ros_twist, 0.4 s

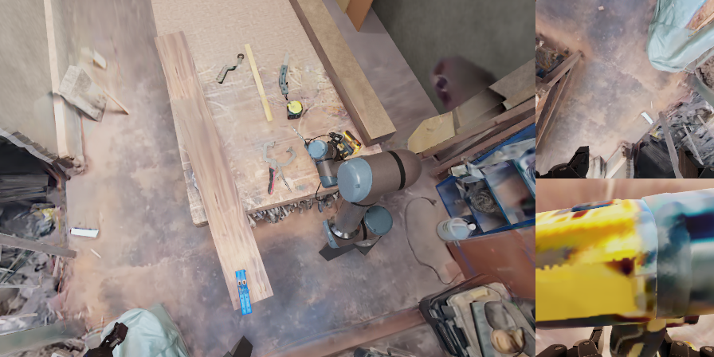R 303 -621 36, -17 -55 -82, 95 -30 0, 55. L 365 477 429, 47 -1 -88, 0 100 -2, 88. Camera 124 68 1397, 24 -25 -94, -71 -70 0

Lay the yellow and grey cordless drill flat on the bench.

right_twist: {linear: {x: 0.000, y: -0.001, z: -0.002}, angular: {x: 0.00, y: 0.00, z: 0.00}}
right_gripper: {position: 0.014}
left_twist: {linear: {x: 0.000, y: 0.000, z: 0.000}, angular: {x: 0.00, y: 0.00, z: 0.00}}
left_gripper: {position: 0.088}
